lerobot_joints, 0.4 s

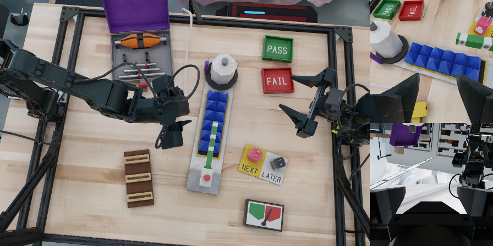R joints 0 1 0 4 19 -5, 56 -224 193, 32 95 3, -94 32 -8, 80. L joints -9 91 60 -18 -20 -12, -6 41 141, 25 -66 -71, -97 -23 -12, 44. Camera -258 27 964, 26 2 -97, 8 -100 0
{"right_j1.pos": 0.1, "right_j2.pos": 1.5, "right_j3.pos": 0.1, "right_j4.pos": 3.5, "right_j5.pos": 19.2, "right_j6.pos": -5.3, "right_grip.pos": 100, "left_j1.pos": -8.8, "left_j2.pos": 90.7, "left_j3.pos": 59.7, "left_j4.pos": -18.2, "left_j5.pos": -20.3, "left_j6.pos": -11.9, "left_grip.pos": 55}

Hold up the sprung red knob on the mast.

{"right_j1.pos": 0.1, "right_j2.pos": 1.5, "right_j3.pos": 0.1, "right_j4.pos": 3.5, "right_j5.pos": 19.2, "right_j6.pos": -5.3, "right_grip.pos": 100, "left_j1.pos": -29.1, "left_j2.pos": 100.3, "left_j3.pos": 73.3, "left_j4.pos": -20.2, "left_j5.pos": -36.0, "left_j6.pos": -27.9, "left_grip.pos": 56}
